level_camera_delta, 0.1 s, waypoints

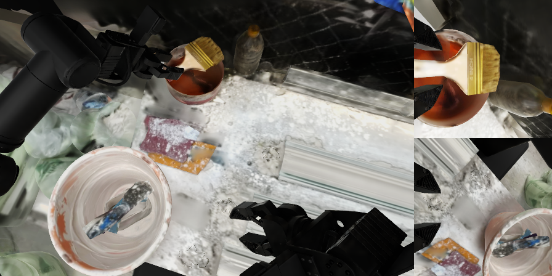R 66 545 -4, -45 89 7, -40 -27 88, 45. L -95 652 429, 49 77 41, 63 1 -78, 53. Camera 766, 0 95 30, 100 0 0

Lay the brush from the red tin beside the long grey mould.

R500500501501499501501 L501521499500499499499
